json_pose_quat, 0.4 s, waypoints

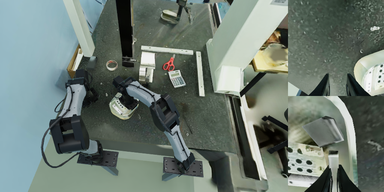R 297 101 58, 3 3 -100, -56 -83 -4, 10. L 267 304 130, 19 5 -98, 72 -68 10, 25. Camera -147 -13 932, 52 3 -85, 10 -99 2
{"right": {"position": [0.297, 0.101, 0.058], "rotation": [0.018, -0.955, 0.294, -0.008], "gripper": 0.010}, "left": {"position": [0.267, 0.304, 0.130], "rotation": [0.015, 0.912, 0.398, 0.095], "gripper": 0.025}}

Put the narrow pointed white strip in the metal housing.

{"right": {"position": [0.297, 0.101, 0.038], "rotation": [0.001, -0.955, 0.298, 0.000], "gripper": 0.000}, "left": {"rotation": [0.016, 0.912, 0.399, 0.097], "gripper": 0.024}}
